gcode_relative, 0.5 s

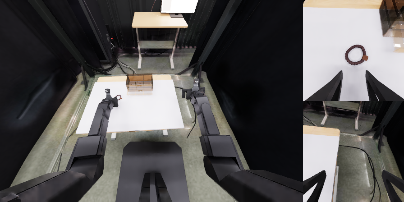R 612 -272 160, 86 -8 -51, 1 -99 16, 99. L 576 321 62, 72 8 -69, 10 -99 0, 40. Base. Camera 218 22 660, 51 -1 -86, 0 -100 1

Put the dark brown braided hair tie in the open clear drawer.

T2 G91 G1 X51.4 Y29.9 Z-21.3 A-0.1 B-1.4 C0.9 S40.4
